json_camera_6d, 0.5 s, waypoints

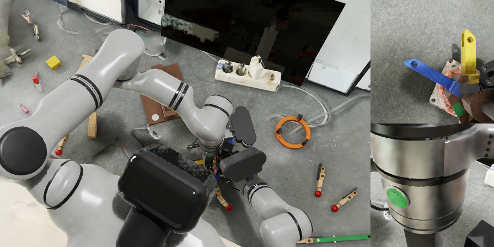R 111 88 944, -27 -34 90, 92 -36 14, 26. L 60 110 977, 0 38 93, 13 92 -37, 14. Camera 1013, 0 -38 -93
{"right": {"position": [0.111, 0.088, 0.944], "rotation": [-0.277, -0.870, -0.408, 0.923, -0.359, 0.137], "gripper": 0.026}, "left": {"position": [0.060, 0.110, 0.977], "rotation": [0.992, -0.117, 0.049, 0.127, 0.919, -0.373], "gripper": 0.014}}

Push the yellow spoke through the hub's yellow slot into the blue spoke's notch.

{"right": {"position": [0.111, 0.089, 0.944], "rotation": [-0.276, -0.870, -0.408, 0.924, -0.358, 0.138], "gripper": 0.000}, "left": {"position": [0.059, 0.110, 0.980], "rotation": [0.952, -0.217, -0.214, 0.126, 0.919, -0.373], "gripper": 0.013}}
